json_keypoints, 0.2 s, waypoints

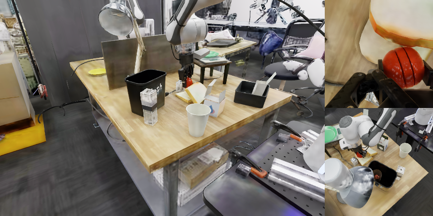R 662 -85 71, -8 -3 -100, -37 93 1, 57. Camera -19 564 447, 71 -50 -49, -59 -81 -2
{"arm": {"points": [671.1, -81.6, 190.4, 676.0, -120.1, 70.6, 647.3, -49.1, 71.1]}}

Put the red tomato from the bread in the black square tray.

{"arm": {"points": [662.2, -88.9, 223.3, 659.2, -109.6, 103.8, 645.3, -75.9, 103.8]}}
